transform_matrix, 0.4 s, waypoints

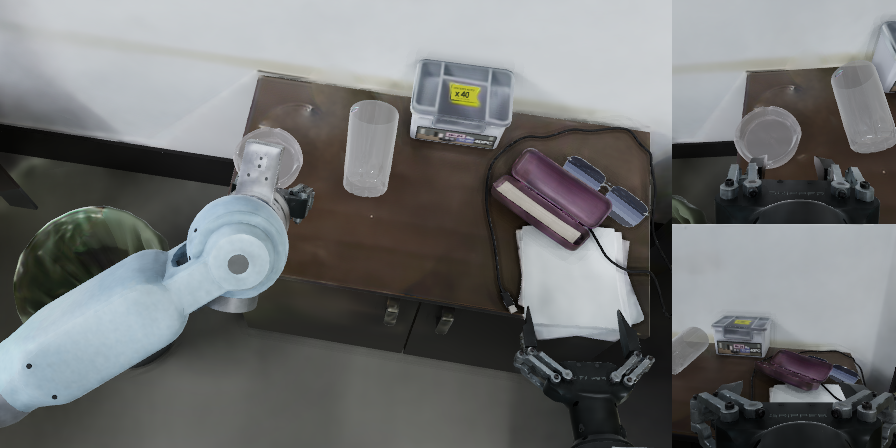R 413 -216 556, 95 13 -29, 15 -99 2, 104. L 528 166 516, 62 6 -78, -2 -100 -9, 53. Camera 114 11 1384, 39 7 -92, 19 -98 0
right matrix: 0.290 0.145 0.946 0.413 0.059 -0.989 0.134 -0.216 0.955 0.017 -0.295 0.556; gripper: 0.104
left matrix: 0.786 -0.018 0.618 0.528 -0.068 -0.996 0.056 0.166 0.615 -0.086 -0.784 0.516; gripper: 0.053

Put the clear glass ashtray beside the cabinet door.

left matrix: 0.883 0.001 0.469 0.569 -0.064 -0.991 0.121 0.154 0.465 -0.137 -0.875 0.500; gripper: 0.040
